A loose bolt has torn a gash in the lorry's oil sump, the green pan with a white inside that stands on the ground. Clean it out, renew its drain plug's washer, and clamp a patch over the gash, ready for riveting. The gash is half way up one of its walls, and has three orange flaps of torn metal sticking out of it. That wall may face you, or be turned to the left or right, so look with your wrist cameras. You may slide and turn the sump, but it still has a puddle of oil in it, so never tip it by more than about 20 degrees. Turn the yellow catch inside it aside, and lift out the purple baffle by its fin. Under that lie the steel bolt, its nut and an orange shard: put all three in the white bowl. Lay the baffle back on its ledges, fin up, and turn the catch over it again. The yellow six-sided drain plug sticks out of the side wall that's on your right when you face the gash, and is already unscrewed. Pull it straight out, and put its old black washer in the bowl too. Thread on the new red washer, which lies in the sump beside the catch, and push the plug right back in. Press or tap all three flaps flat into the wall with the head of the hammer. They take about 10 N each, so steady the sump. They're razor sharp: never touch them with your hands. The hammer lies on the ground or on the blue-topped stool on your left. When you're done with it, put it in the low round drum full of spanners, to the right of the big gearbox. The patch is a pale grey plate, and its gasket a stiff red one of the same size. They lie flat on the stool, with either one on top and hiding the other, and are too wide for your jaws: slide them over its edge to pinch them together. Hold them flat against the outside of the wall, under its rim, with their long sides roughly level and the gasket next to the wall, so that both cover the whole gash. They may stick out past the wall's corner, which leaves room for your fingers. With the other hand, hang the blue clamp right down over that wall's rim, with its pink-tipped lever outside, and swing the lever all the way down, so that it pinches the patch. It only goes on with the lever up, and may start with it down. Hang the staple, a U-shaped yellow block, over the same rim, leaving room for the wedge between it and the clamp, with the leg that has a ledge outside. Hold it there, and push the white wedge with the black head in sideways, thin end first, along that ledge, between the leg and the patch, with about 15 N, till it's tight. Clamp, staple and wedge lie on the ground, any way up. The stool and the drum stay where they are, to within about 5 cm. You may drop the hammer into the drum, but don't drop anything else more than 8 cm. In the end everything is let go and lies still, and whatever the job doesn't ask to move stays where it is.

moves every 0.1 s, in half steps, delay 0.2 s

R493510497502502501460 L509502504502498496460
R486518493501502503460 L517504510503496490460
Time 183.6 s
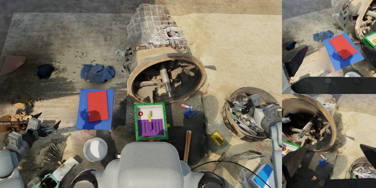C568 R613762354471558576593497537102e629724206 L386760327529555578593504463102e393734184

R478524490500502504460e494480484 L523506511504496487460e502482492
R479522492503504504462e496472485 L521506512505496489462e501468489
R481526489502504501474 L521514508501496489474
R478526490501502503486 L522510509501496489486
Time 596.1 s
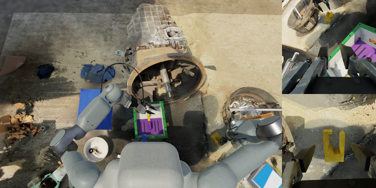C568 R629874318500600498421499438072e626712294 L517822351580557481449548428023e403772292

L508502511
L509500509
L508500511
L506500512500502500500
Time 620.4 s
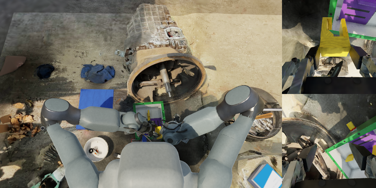C568 R542825340513587547448546428066e596699322 L521830322551586504478509597052e400727320

L504506497505506503490
L506506492504506502490
L506504492504506502490e524482516
L508504493504506502490e527476517
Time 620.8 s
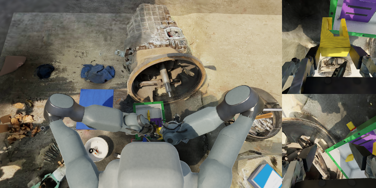C568 R542825340513587547448546428066e596699322 L523831321550586504482506598052e405723324

L507504495503506504490
L505504494503504504490
L506504496504504502490
L506504492502506501490e523482513
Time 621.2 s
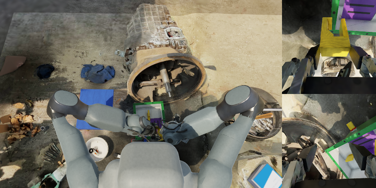C568 R542825340513587547448546428066e596699322 L524832320549587504485503599052e409720326

L506504492504506502490e528478516
L506504496505506503490
L505504494
L504502495
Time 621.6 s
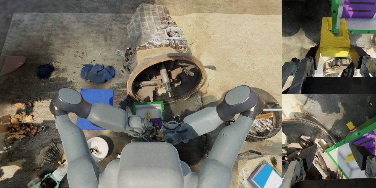C568 R542825340513587547448546428066e596699322 L526832318548588505489501599052e413718328

Le509494504
Le507494503
hold
hold
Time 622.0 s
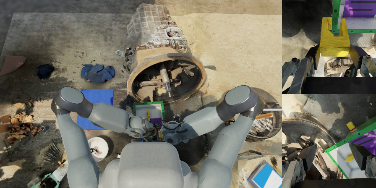C568 R542825340513587547448546428066e596699322 L526832318548588504490501599052e414718329

hold
L501504498
L500508496
L500512496
L497512496500502500490
L499510497
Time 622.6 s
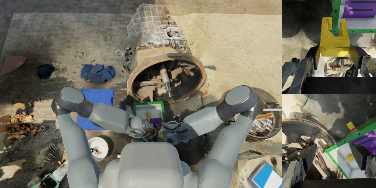C568 R542825340513587547448546428066e596699322 L526833317548588505490501599052e414718329

L499510497
L499510497
L498512499
L500512500
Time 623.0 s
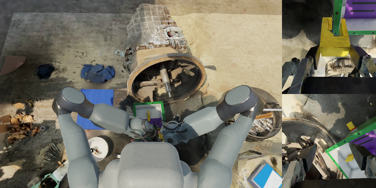C568 R542825340513587547448546428066e596699322 L526835317548587504491501600052e415719329

L500510500e505496503
L500510500
L496510503
L496510503
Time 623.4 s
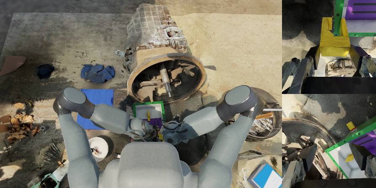C568 R542825340513587547448546428066e596699322 L526837317548587504491501600052e416720329

L500510500
L501510498
L501510498
L498512499
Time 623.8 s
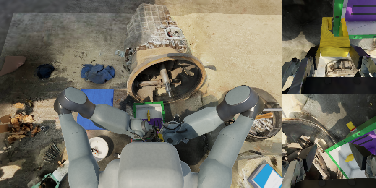C568 R542825340513587547448546428066e596699322 L526839317548587504490500600052e416721329

L498512499
L498510499
L501510498
L501510498
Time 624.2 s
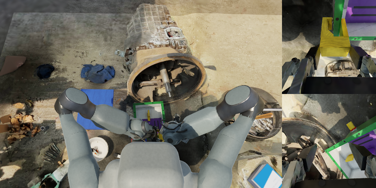C568 R542825340513587547448546428066e596699322 L525841317548587504490500600052e417722329

L498512499
L498512499
L500512500
L501510498
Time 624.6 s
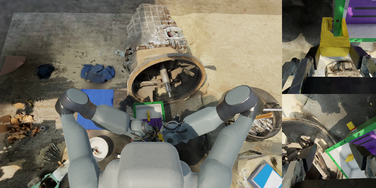C568 R542825340513587547448546428066e596699322 L525842317548587504490500600052e417723329

L500512500
L498512499
L498512499
L499512497
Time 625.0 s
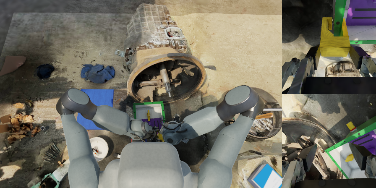C568 R542825340513587547448546428066e596699322 L525844317548587504490500600052e418724329

L501512498
L500510500
L500510500
L498512499
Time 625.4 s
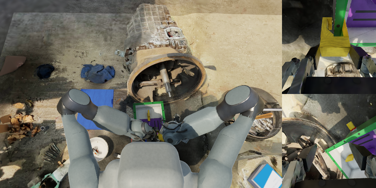C568 R542825340513587547448546428066e596699322 L525846317548587504490500600052e418725329

L499512497
L499512497
L501512498
L498512499
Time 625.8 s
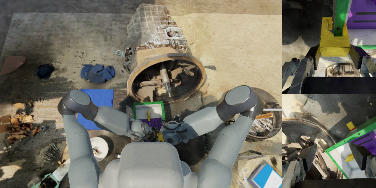C568 R542825340513587547448546428066e596699322 L525848317548587504490500600052e418727329

L498510499e494512495
L500510500e494514495
L501512498
L499512497
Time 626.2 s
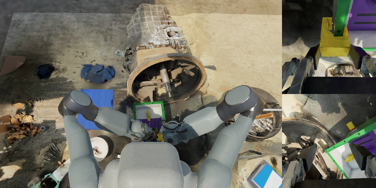C568 R542825340513587547448546428066e596699322 L525850317548587504491500600052e419728329

L498512499
L500500500
hold
hold
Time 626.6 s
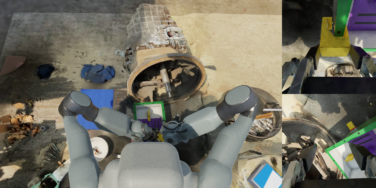C568 R542825340513587547448546428066e596699322 L526851317549587504491500600052e418729329

hold
hold
R500500500500500500474 L500502500501500498516
R500500500500500500474 L500502500501500498516
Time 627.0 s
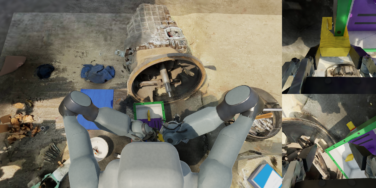C568 R542825340513587547448546428066e596699322 L526850317548587504490500600052e419729329

R500500500500500500482 L498500499500500500514
R500500500500500500495 L500500500500500500505
hold
hold
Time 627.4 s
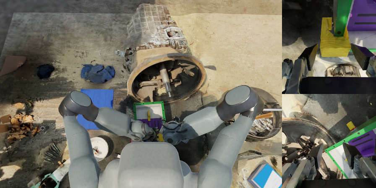C568 R542825340513587547448546428041e596699322 L526851317549587504491500600067e418729329

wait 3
L494490499
L487480498
L485474499
L485474499
L484474497499502502500
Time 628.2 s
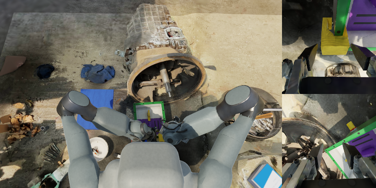C568 R542825340513587547448546428040e596699322 L524847317549587505490500600067e416726328

L484474497
L486472498
L486478498502502501500
L483480494501506503500
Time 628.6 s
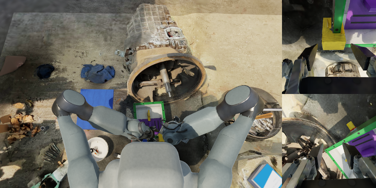C568 R542825340513587547448546428040e596699322 L521842317549587504491500600067e412722327

L477482493503508504500
L476482495505508504500
L476484491502510505500
L477482493502510505500
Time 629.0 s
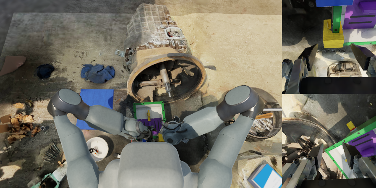C568 R542825340513587547448546428040e596699322 L516838315546588503497498600067e410717327

L475482497504508506500
L476482495502510505500
L485488495501506503500
R489498495496500503500 L483488498503506504500
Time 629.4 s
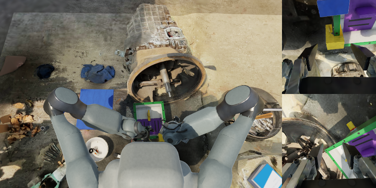C568 R542825340513587547448546428040e596698322 L512835314544590501503497600067e408713326

R478498490495500506500 L478486491503508504500
R471494491494502508500 L476482495503508504500
R473496487494502508500 L475484492502510505500e506458501
R473494491494502508500 L476484495504510506500e510454503
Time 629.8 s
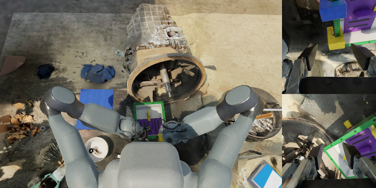C568 R538825338510589544446542427040e596698322 L508833313542591501507495600067e407707326

R475494488493502510500 L476484495504510506500
R473492491494502508500 L475484492502510505500
R485496495 L484490497503506504500
R482496496497500505500 L484492497503506504500
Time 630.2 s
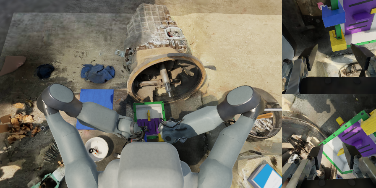C568 R533824335505592539442535426040e596698321 L504830312539592500515494599067e407701325

R478496491496500509500 L478490494502508505500
R474494490494502508500 L474488494502508505500e508460497
R474494490494502508500 L474488494502508505500e511458496
R471494491494502508500 L473488491503510508500
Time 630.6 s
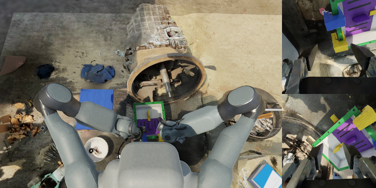C568 R529824333501593536441529425040e597697321 L500828312536593500519493598067e407696324

R473496491494502508500 L475486492504510506500
R472496493496502509500 L473488491502510505500
R484498497497502505500 L482492496500506504500
R485496495496502505500 L482500496500504504500
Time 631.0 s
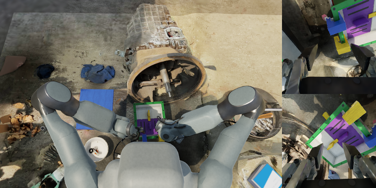C568 R523823331496595531438522424040e597698321 L495826310532595499526492596067e408690323

R478496491494502508500 L476506491501506507500
R475496492494502508500 L470508488501508507500e519480502
R475496492494504508500 L472506489501508507500e521478503
R473496491494502508500 L470506492503508508500
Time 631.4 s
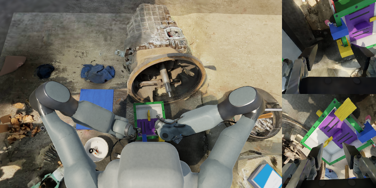C568 R519822328492596527437516424040e597698321 L491826308529596498530493595067e409687323

R473496491494502508500 L471506491501508507500
R475496492494502508500e508514497 L470508488500506509500
R484498497497502505500e508512497 L481504493499504506500
R487498496497502505500 L487510494
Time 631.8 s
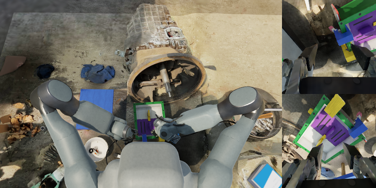C568 R513821326486596523435509424040e598699321 L485828307524597498535494593067e411685323

R479496492495502506500 L487518496500502504500
R475496492494502508500 L482526491499502506500e526506515
R474496494494502508500 L483526490499502506500e529506514
R477496493494504508500 L479526492499502506500
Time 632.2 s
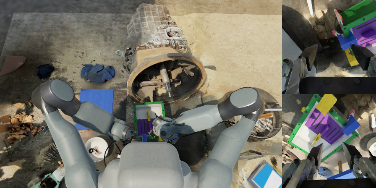C568 R509821324482596520434503425040e598701321 L482831305521598497537495593067e413685324

R477496493494504508500 L482524491499502506500
R475496492494502508500 L481524493499500506500
R480496495497502507500 L484520492497500505500
R480498495497502507500e505518498 L487524494
